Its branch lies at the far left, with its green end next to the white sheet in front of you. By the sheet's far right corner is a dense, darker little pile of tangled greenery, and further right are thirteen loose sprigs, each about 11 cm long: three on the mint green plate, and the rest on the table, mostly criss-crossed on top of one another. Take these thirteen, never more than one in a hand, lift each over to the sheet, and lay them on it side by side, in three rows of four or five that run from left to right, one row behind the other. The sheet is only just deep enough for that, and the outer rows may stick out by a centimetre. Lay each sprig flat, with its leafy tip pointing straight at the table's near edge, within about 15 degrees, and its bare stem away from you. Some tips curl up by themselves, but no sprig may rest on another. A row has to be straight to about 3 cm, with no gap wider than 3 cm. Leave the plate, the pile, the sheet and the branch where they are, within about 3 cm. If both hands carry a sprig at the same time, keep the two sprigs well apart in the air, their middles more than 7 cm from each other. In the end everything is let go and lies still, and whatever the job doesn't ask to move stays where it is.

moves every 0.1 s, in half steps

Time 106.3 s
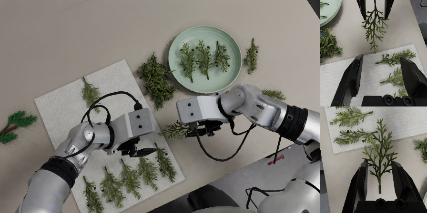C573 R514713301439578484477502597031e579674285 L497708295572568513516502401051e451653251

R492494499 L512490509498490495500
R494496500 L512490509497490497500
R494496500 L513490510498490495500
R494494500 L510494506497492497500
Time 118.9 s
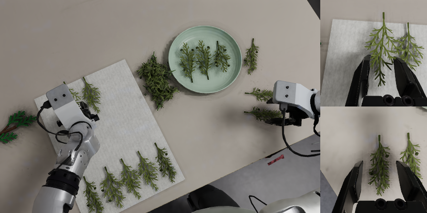C573 R566726315437577509517502599046e593671269 L444726320469568566591500542031e450680247

R499526502 L499524502e510528497
R499526504 L504524501e512532496
R499526502 L502510505
R499522502 L498500506
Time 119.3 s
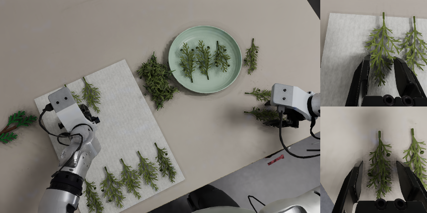C573 R566730315437577509517502599046e592674269 L444730319469568566590500543031e451684247

R497516501 L503502503502504501514
R497510501 L504502501500504500511
R497506501502500501460 L506488502500502500509
R497502503502500501460 L504476501
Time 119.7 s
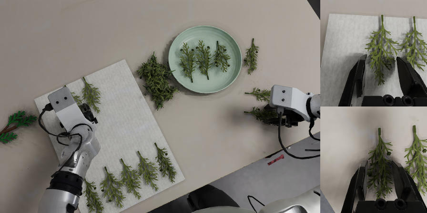C573 R566732315438577510517501598031e592675270 L444730319469568566591500542041e451684246

R496490500502500501468 L506460502
R496478499500498500472 L504452501e493492495
R494462500499498502472 L501454496503506499500e490496487
R492452503501500503472 L496456494504508500500
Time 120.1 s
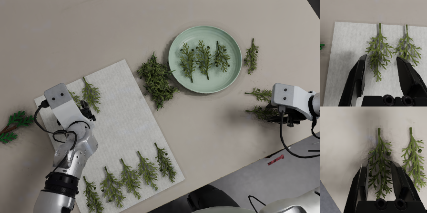C573 R567728315438578510517501598029e592672269 L444723319470568567591499542041e449682244

R482452502500502506490 L488470480506514500500
R471454502500504511490 L483486467507518499500
R445468502497510518490 L477494450510524497500
R428480497494516526490 L482492448512528496500
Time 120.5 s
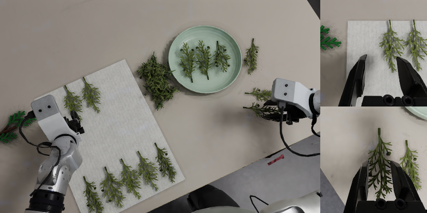C573 R561722315434574511521504598029e594668268 L438721311477567571594497533041e445679236

R412484495491520529490 L478484448512526498500
R412484493489524528490 L492486454510526497500
R425486494491520522490 L491484464507520499500
R425486494489520522490 L494486461507520499500
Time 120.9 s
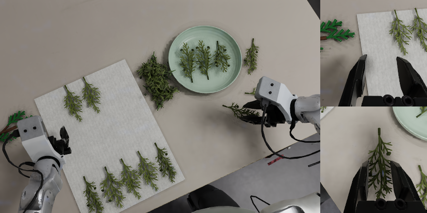C573 R548720313426565516533514593029e594668267 L435720302488564576598494521041e442674225

R420486496487522523490 L490486455504522500500e498478452
R425486494487518521490 L489486457504518501500
R425484494488518519490 L490482455503520503500
R421482494488520519490 L488474450502522505500
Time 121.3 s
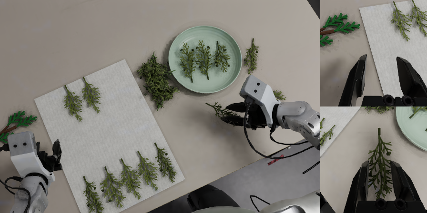C573 R536719312422559521543525587029e593671268 L432718293495564577599494511041e442670217

R429484493489514517490 L486480454500518506500
R429484493488514515490 L494482455499520504500
R424486491486516514490 L493482448496522505500
R440488489489510511490 L493488458496516505500
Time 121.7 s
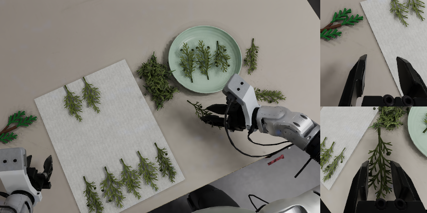C573 R525717312420555525549535580029e591675270 L430715285502565576600497501041e443663212

R441492487488510508490 L494488465497514503500
R433492490486512507490 L495494464495514502500
R413490485484512509490 L491496462494510504500
R415494481483510506490 L491496473496508505500
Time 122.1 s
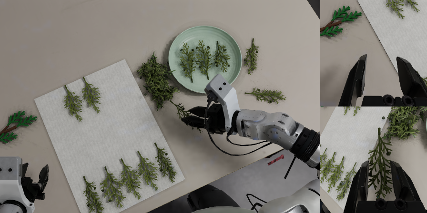C573 R512716310420553527554544572029e586683274 L430712280507566575600498492041e444658210

R415496481485508500490 L496500483497504503500
R417498482486506499490 L496504490
R417502482487506495490e428546529 L497506490
R417506482486506492490e419546526 L497506490
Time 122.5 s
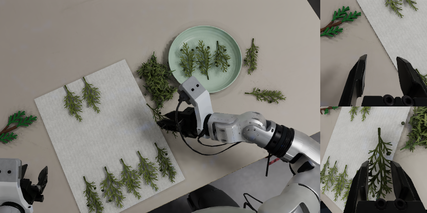C573 R498717307422557526558550564029e575690279 L429712279508566575600499491041e445657210

R443500486491504494490 L497506492
R448500495497506490490 L497506492
R435502489496504488490 L497506492
R435498485497502492490 L497506492
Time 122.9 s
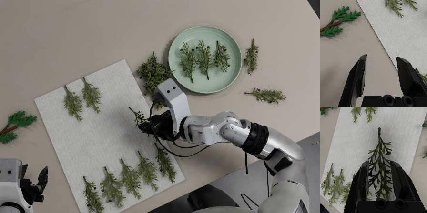C573 R488718306427563526564549560029e563694282 L429712279508566575600499491041e445657210

R439502486498506488490e424520502 L497506492
R431506483500508485490e411520497 L497506492
R433498484503504488490 L497506492
R439502495509508484490 L498502495
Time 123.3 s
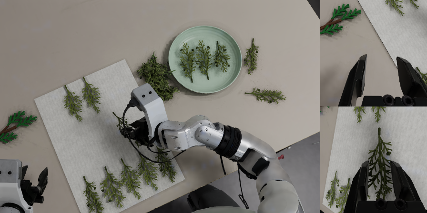C573 R478720303434570528571544555029e550697282 L429713278508567574600499491041e445657210

R437508490507510481490
R441502487507506488490
R452504490509508488490e435500479
R457504489511508489490e441500476
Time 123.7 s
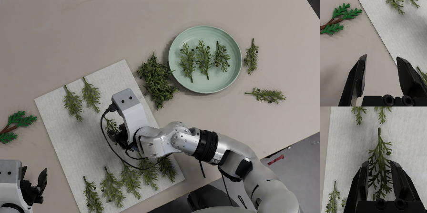C573 R469723301443575533578536552029e539696281 L429712278507567574600499491041e445657210

R452496485512506492490
R467496497514506491490
R465492490513504494490
R468492487512502496490
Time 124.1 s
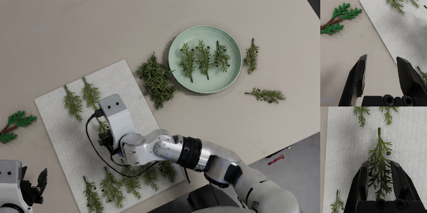C573 R465725301451578539583529548029e532695278 L429713278507567574600499491041e445657210

R470490488510500497490
R472488489512500498490
R470486488512500498490
R473486487512498498490
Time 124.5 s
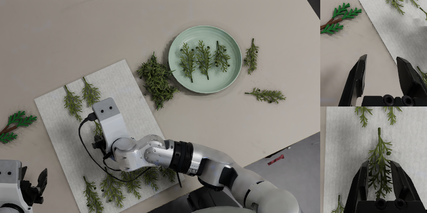C573 R463726300455578543585524546029e528694276 L429713278507567574600499491041e445657210

R476484490511498500490
R480484490510498502490
R480482490507496503490
R480482490507494503490
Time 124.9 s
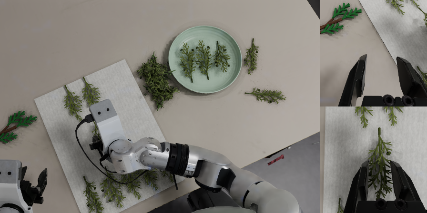C573 R462726300457578545586522545029e527693275 L429713278507567574600499491041e445657210

R481482488507494503490
R481482488507494505490
R481480488507494505490
R481480488507492505490
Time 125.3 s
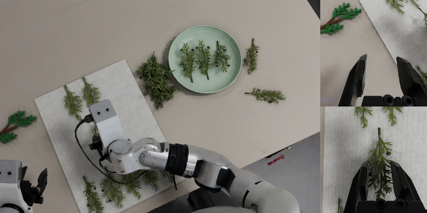C573 R462726300457578545587521545029e527693275 L429713278507567574600499491041e445657210

R481480488505492504490
R481480488505492504490
R483482489505494504490
R483482489505494504490
R483482489507494505490
R483482489504494506490
R481482488504494506490
R481482488504494506490
R482482486505494504490
R482482486505494504490
R483482489505494504490
R483482489504494506490
R483482489504494506490
R483482489504494506490
R481482488504494506490
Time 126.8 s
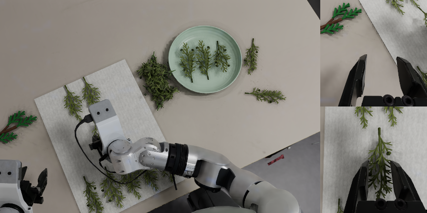C573 R462726300457578545586521545029e527693275 L429713278507567574600499491041e445657210

R481482488504494506490
R486486492505494504490
R486486492505494504490
R488486493506496502490
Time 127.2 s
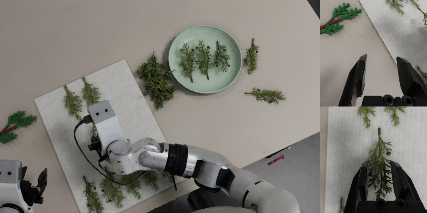C573 R461725300456578545586522546029e526693275 L429713278507567574600499491041e445657210

R488486493506496502490
R488486493506496502490
R484490487504494501490
R478496480502494501490
R479502483502494501490
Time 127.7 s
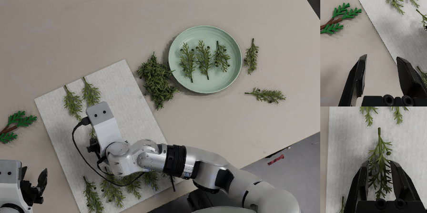C573 R460726299456578544586522546029e526693275 L429713278507567574600499491041e445657210

R483504489
R488504493504496501490
R488502493503496503490
R488500491503496503490
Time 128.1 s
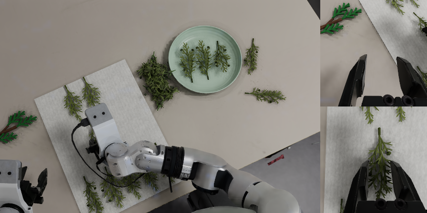C573 R460728299456579544586522546029e525693274 L429713278507567574600499491041e445657210

R490498492503496503490
R490496492504496501514
R490494492504496501510
R490494494504496501508
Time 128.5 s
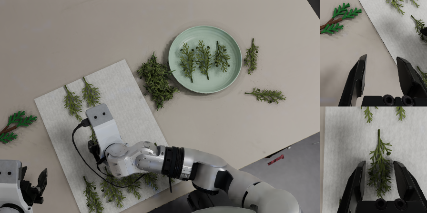C573 R460729299456579544586522546038e525693274 L429713278507567574600499491041e445657210

R488492491504496501500
R488492491504496501500
R488490491505496504500
R488476493505496504500
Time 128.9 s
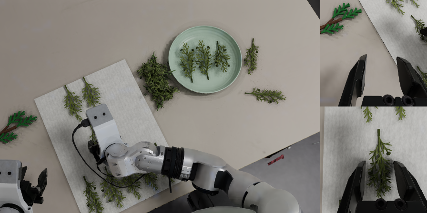C573 R460729298456579544586522546038e525693274 L429713278507567574600499491041e445657210

R488464491505494504500
R490452492504496501500
R488442491
R493440501
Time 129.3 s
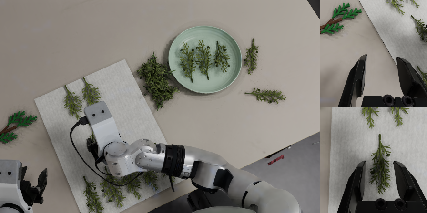C573 R460723299457578545586521546038e525692275 L429713278507567574600499491041e445657210

R498444510505496504500
R515456534509500504500
R525466551514504503500
R519474540512502503500
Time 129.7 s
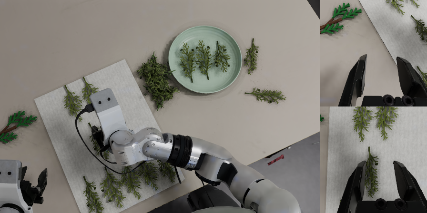C573 R465718306458576550588519544038e528690279 L429713278507567574600499491041e445657210

R521474540512502503500
R527472545512502503500
R532470554514504503500
R533470552512502503500
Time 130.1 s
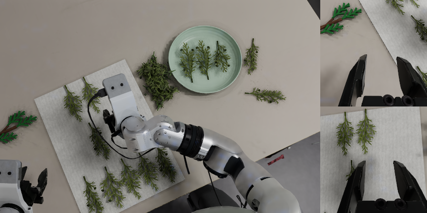C573 R472715316461573556590515542038e533690283 L429713278507567574600499491041e445657210

R535472553512504503500
R537474553513504501500
R539474552512504503500
R542476551511504500500
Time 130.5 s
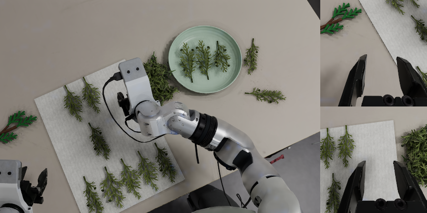C573 R481713326465570562592512538038e539689286 L429713278507567574600499491041e445657210

R545476550510504502500
R548478547508506501500
R552480549508506501500
R549482543506504500500
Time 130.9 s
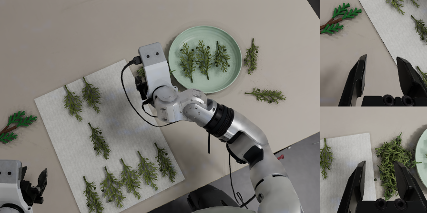C573 R492711336470568567594509534038e546687289 L429713278507567574600499491041e445657210

R552488542506504500500
R554490539504506500500
R554492539504506500500
R553498534503506499500
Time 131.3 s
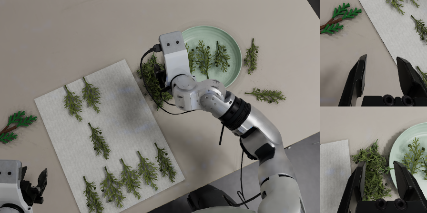C573 R503711343474567569595507529038e552686290 L429713278507567574600499491041e445657210

R558506534501508496500
R543506526501506496500
R533508520
R526512515501502496500
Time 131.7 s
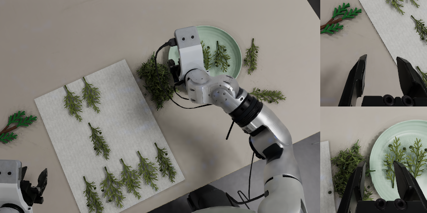C573 R511714347478569569597505526038e557686290 L429713278507567574600499491041e445657210

R525512512
R515508510501502496500
R512508507
R508506507501500496500
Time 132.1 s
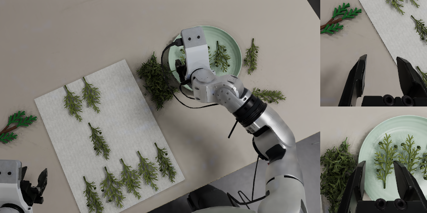C573 R515717348481570569597503524038e558686289 L429713278507567574600499491041e445657210

R507504505
R509504506501500496500
R506502507
R504502506
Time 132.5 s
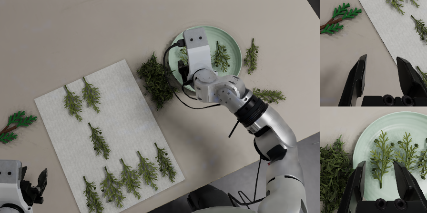C573 R517719348482571568597501524038e559686289 L429713278507567574600499491041e445657210

R504502506503500497500
R502498505
R499494504
R497492503
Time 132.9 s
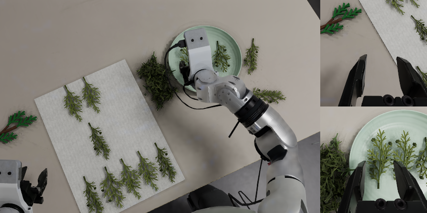C573 R518720348484571568597500523038e559686289 L429713278507567574600499491041e445657210

R497492503
R494492504
R494492504
R494492504
R494492504
R494492504
R495492502
R495492502
